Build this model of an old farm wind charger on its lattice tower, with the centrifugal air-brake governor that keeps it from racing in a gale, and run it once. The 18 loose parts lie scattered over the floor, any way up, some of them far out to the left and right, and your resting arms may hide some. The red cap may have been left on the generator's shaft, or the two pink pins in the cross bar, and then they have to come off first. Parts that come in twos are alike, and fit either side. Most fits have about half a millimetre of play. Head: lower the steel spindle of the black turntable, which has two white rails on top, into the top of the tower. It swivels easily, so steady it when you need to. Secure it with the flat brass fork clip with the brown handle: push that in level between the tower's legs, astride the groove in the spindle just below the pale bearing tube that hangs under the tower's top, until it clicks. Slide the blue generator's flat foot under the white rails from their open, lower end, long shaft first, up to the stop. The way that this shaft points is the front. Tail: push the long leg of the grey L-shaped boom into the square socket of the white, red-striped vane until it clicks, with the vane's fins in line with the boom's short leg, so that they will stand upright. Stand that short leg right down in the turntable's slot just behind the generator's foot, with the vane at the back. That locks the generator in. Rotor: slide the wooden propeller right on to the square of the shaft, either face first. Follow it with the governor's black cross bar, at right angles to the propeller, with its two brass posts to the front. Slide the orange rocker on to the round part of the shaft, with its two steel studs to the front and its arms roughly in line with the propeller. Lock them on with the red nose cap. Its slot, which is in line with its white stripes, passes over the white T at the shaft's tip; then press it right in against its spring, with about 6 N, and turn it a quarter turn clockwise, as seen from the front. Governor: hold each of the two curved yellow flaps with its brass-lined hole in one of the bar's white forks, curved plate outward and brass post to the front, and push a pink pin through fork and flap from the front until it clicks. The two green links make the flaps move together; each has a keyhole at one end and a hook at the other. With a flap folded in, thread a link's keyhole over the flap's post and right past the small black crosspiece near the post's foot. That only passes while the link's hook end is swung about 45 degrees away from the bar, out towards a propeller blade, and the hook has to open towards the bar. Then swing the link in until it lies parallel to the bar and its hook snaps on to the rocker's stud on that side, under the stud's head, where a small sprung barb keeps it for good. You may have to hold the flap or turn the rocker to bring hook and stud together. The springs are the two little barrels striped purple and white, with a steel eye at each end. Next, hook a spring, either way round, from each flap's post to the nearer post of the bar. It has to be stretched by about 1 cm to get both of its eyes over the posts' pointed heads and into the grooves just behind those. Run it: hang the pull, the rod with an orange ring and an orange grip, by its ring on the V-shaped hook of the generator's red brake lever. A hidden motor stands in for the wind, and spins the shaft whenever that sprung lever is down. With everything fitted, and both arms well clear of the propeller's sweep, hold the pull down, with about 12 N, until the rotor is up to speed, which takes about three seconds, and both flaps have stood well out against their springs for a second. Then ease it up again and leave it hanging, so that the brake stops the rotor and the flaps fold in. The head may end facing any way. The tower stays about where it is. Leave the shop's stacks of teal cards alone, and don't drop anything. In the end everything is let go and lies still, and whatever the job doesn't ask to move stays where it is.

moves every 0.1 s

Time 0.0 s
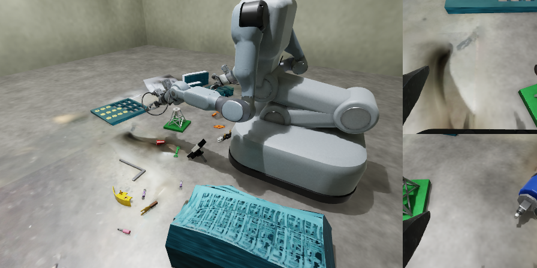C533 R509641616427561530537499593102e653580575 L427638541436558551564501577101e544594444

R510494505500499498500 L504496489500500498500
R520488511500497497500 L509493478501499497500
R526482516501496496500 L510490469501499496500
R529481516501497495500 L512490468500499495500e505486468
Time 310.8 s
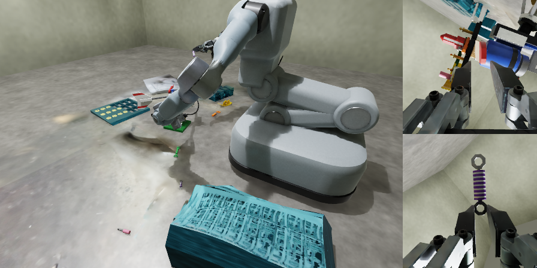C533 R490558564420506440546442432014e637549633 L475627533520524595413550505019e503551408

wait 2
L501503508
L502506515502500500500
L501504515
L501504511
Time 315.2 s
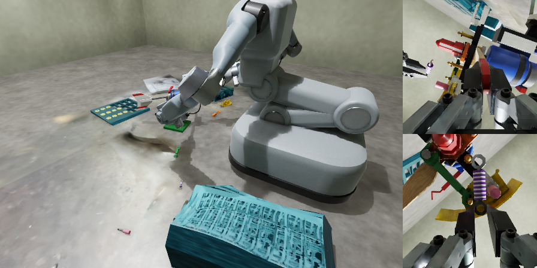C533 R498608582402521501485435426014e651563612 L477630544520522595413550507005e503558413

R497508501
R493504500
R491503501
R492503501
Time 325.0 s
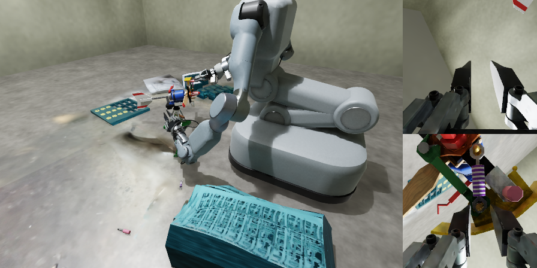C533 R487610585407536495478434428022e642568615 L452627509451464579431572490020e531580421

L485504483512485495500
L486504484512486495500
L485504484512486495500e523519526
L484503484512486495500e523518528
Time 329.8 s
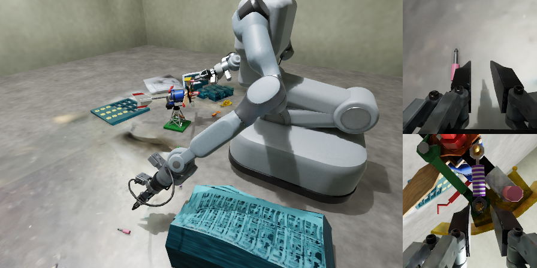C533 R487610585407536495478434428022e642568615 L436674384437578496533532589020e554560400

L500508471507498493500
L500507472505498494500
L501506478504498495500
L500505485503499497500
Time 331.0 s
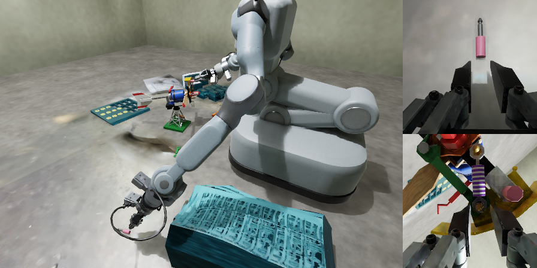C533 R487610585407536495478434428022e642568615 L436680369448585505533514593020e538560400

hold
hold
hold
R508496500500500500514
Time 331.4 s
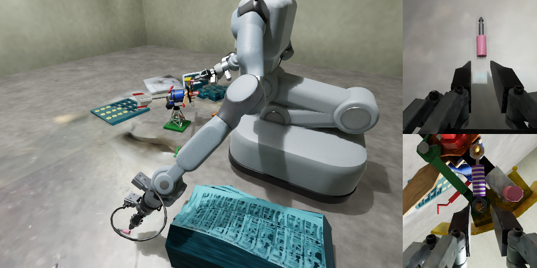C533 R487610585407536495478434428022e642568615 L436680369448585505533514593020e538560400

R515494501500500500514
R516493500500500500510
R513494500
R510494500
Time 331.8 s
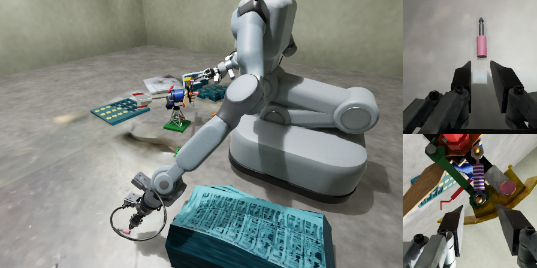C533 R493608586407537496477434428036e646562617 L436680369448585505533514593020e538560400

R509495500
R508495500
R507496500
R507496500
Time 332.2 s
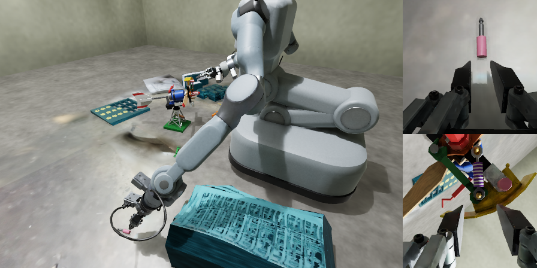C533 R496607586407536496477434428036e648559618 L436680369448585505533514593020e538560400

R507496500
R504497499
R501498499
hold
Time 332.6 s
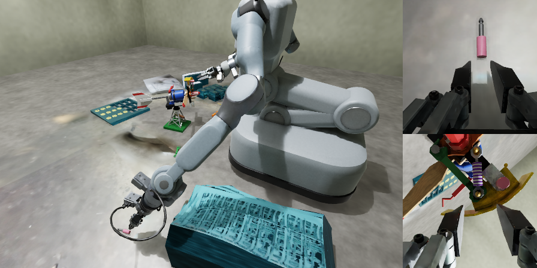C533 R497606586407536496478434428036e650558618 L436680369448585505533514593020e538560400

hold
R500505501499501502500e501504495
R501522501498506506500e505517481
R506543495497510510500e507531462
R516556478496509510500e509535450
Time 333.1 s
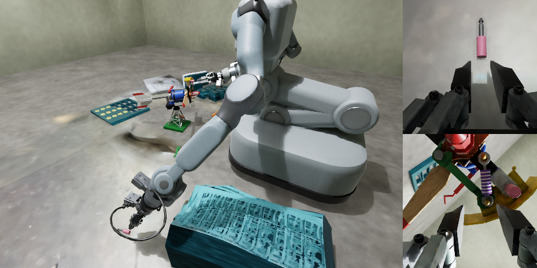C533 R497614584403523504481430431036e651565610 L436680369448585505533514593020e538560400

R523553468498507508500e509529450
R519537471499504505500e506518465
R510519485e502507485
R503507497
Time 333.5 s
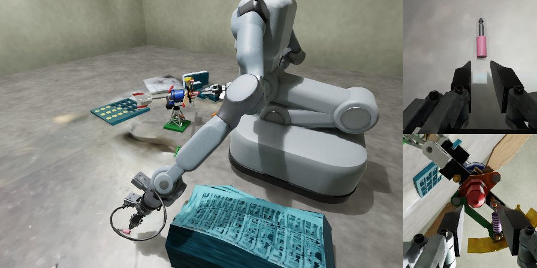C533 R503626576402517508482428433036e653572597 L436680369448585505533514593020e538560400

R500501501
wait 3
R492504501
R485506502500500502500
R486504502
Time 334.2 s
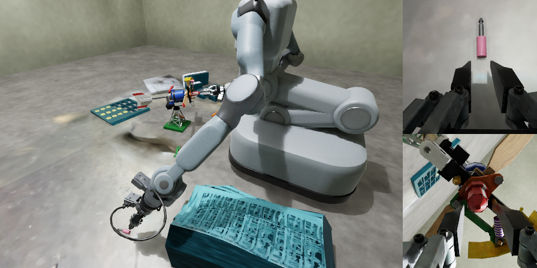C533 R499627576401515508483428433036e651575595 L436680369448585505533514593020e538560400

R489505502e498510483
R490503500e499510481
R492502502
R493502502
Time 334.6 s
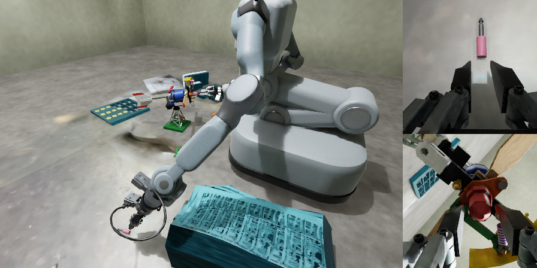C533 R496628576401515508483427433036e650578591 L436680369448585505533514593020e538560400

R492501502
R494501501e499505490
R496501501e500504489
R497502501
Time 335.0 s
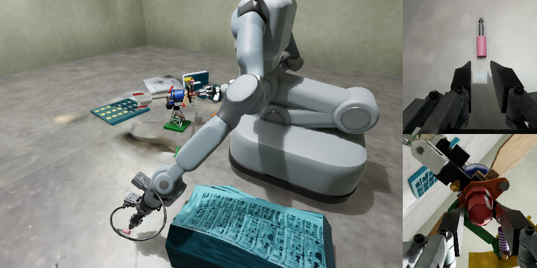C533 R493628576401515508484427433036e649579588 L436680369448585505533514593020e538560400

R497502501
R496500500
R498500500501500500464
R499500500501500500464
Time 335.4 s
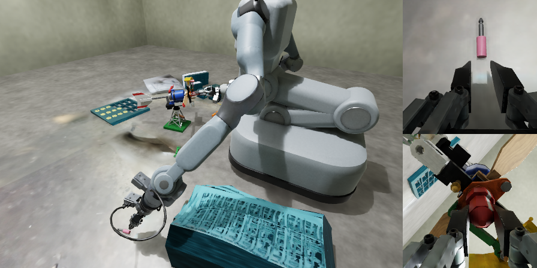C533 R492628577401515508484428433023e648580588 L436680369448585505533514593020e538560400

R500501500500500500476
R500500500500500500479
R500500500500500500479
R500500500500500500479
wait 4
R500500500495501500490
R500500500491501501490
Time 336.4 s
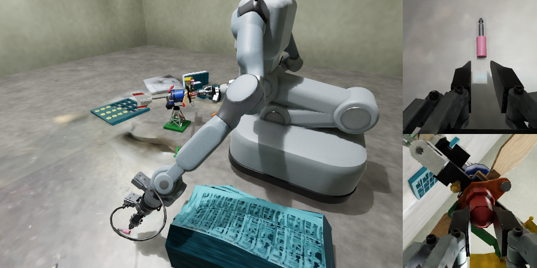C533 R492628577401515508483425436022e648580587 L436680369448585505533514593020e538560400

R500501500486502501490
R500501500482503501490
R500501499481503501490
R501501500482503501490
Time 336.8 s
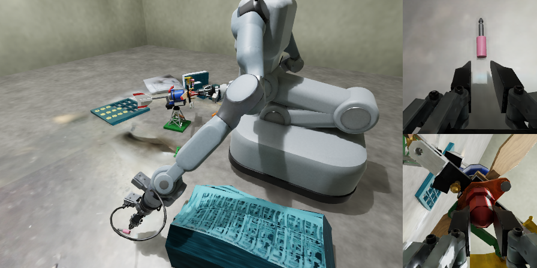C533 R492628577401515508483411458022e648581585 L436680369448585505533514593020e538560400

R501501500482504502490
R501501500481504502490
R501501500481503501490
R501501500482503501490
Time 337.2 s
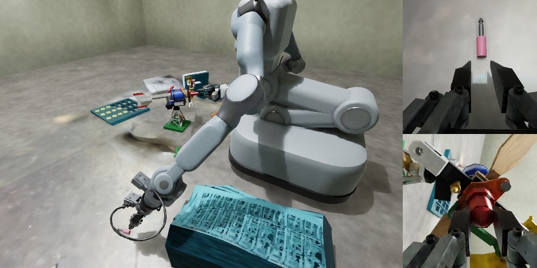C533 R492628576401514509484403481022e649581581 L436680369448585505533514593020e538560400

R501501500481503501490
R501501500481503502490
R501501501482504502490
R501501500481504501490
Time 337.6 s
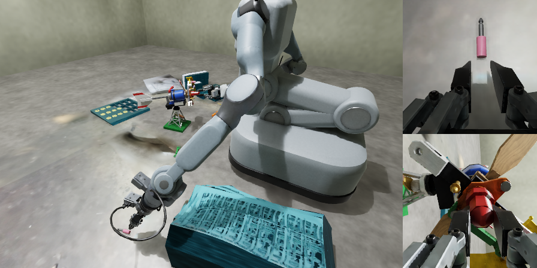C533 R492628576402514510487402513022e650582576 L436680369448585505533514593020e538560400

R501501500481503501490
R501501501482503501490
R501501501482504501490
R501501501481504501490
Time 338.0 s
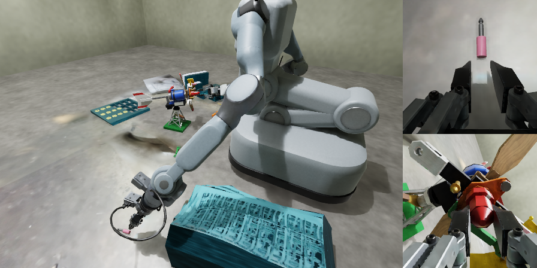C533 R492628576402515510490409540022e650582572 L436680369448585505533514593020e538560400

R501501501481504502490
R501501501482503502490
R501501501482503501490
R501501501481504501490
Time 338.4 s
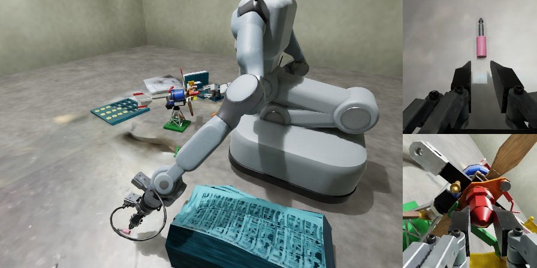C533 R492628575402515510494421561022e650583568 L436680369448585505533514593020e538560400

R501501501481504501490
R501501501482504501490
R501501501482503501490
R501501501482503501490e501500501
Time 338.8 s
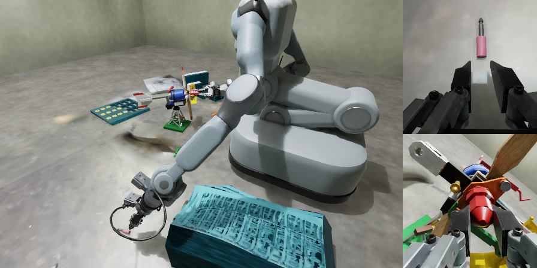C533 R492628575402516511499441581022e650583564 L436680369448585505533514593020e538560400

R501501502482504501490e501499504
R501501501482504502490
R501501501482503502490
R501501502482503501490
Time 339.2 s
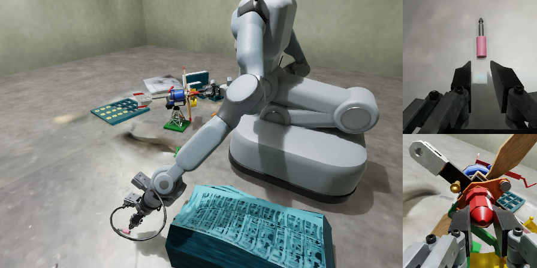C533 R492627575402516511505469595022e650583564 L436680369448585505533514593020e538560400

R501501502481504501490
R501501502481504501490e501499503
R501501502482504501490e501499507
R501501501483503501490
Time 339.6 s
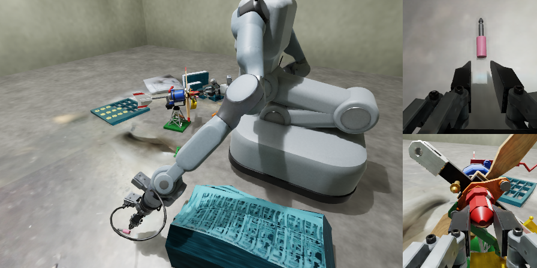C533 R492627575402517511510497599022e650583564 L436680369448585505533514593020e538560400

R501501501482504501490
R501501501482504501490
R501501501482504501490e500500501
R501501501481505502490e501500504
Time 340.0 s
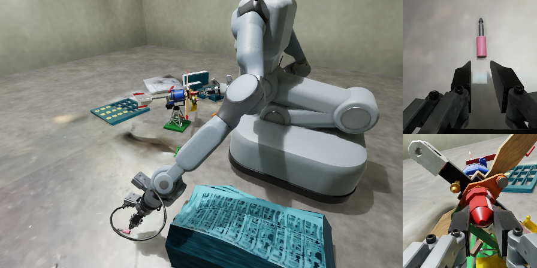C533 R492627575402518511515521597022e650583562 L436680369448585505533514593020e538560400

R501501500482504502490
R501501500482504501490
R501501500482504501490
R501501500482504502490e500500501
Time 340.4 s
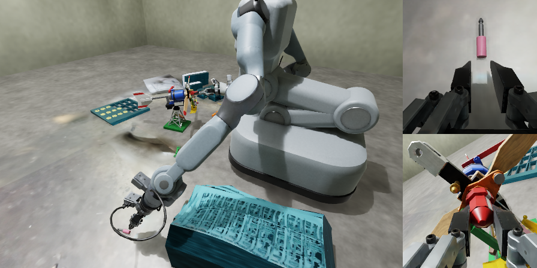C533 R492627575402518512519546586022e650583561 L436680369448585505533514593020e538560400

R501501500482505502490e500500505
R501501500482504501490
R500501499487505501490
R500501497492505501490
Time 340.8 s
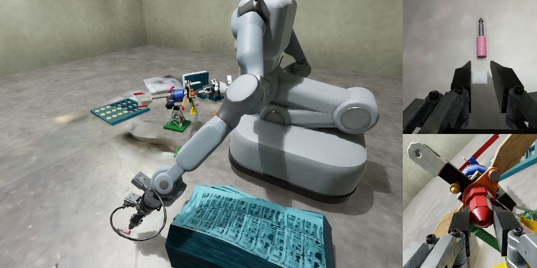C533 R491626575403518514523567571022e650583561 L436680369448585505533514593020e538560400

R501502498495504500490e500500501
R501502500e501500507
hold
R501501501
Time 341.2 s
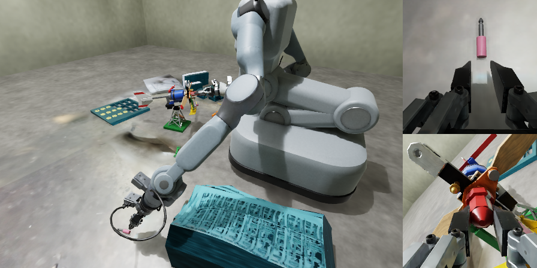C533 R491626574403518516524569568022e650583561 L436680369448585505533514593020e538560400

R501501501
R501502501
R501501501
R501501501
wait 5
R501501501500500500514
R501501501500500500512
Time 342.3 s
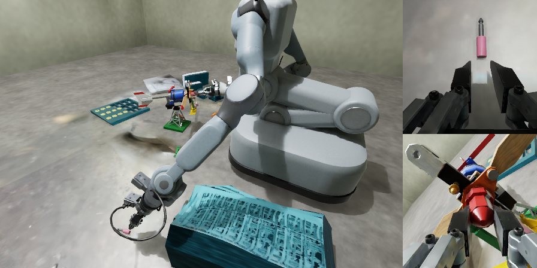C533 R492627575403519516525569568027e650583561 L436680369448585505533514593020e538560400

R500500500501500500510
R498497498
R498498498
R498498498
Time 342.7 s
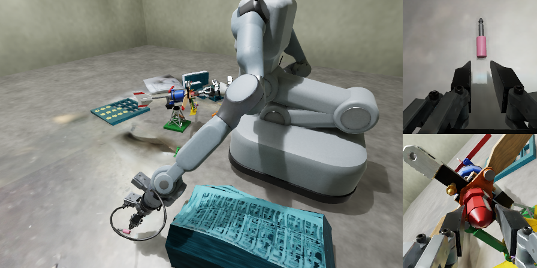C533 R492627575403519516525569568033e651582561 L436680369448585505533514593020e538560400

R499498499
R512496497
R525494496
R533499502505495499500
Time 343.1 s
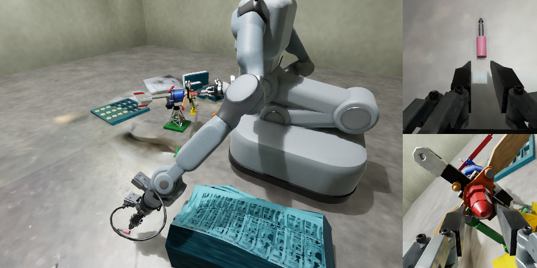C533 R498626573403518515524568569033e655579563 L436680369448585505533514593020e538560400

R532501509510490499500e525478534
R524504518513488498484e516482542
R515506519514487498484
R511507521515487498489
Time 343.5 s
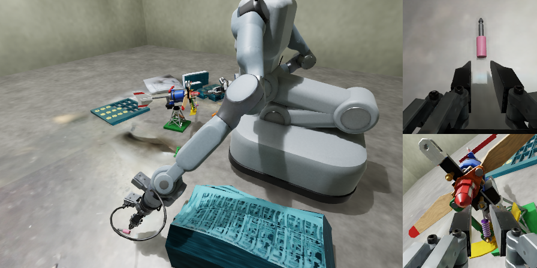C533 R507627579402519501511554583019e661572577 L436680369448585505533514593020e538560400

R511509523515487498500
R511508522515486498500
R510509523515486498500
R510509523515487498500
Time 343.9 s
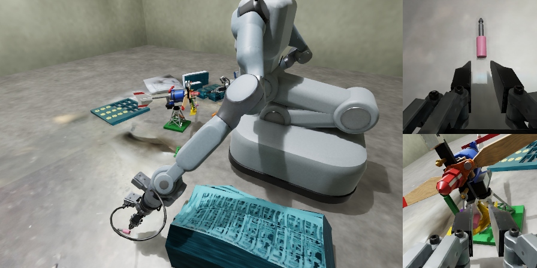C533 R511630586404522486494535593018e661567592 L436680369448585505533514593020e538560400

R511509523515487498500
R511508522515487498500
R510508523515487498500
R510508523514487499500
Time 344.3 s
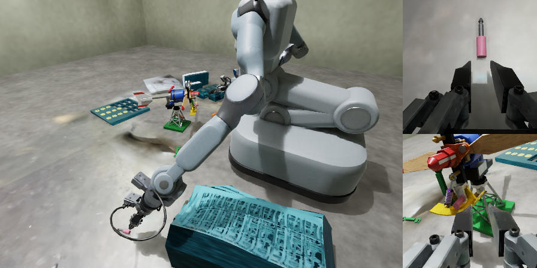C533 R516634594408529472476516596018e658561604 L436680369448585505533514593020e538560400

R511508524514487499500
R511509524515487498500
R510508524515487498500
R510507523515487498500
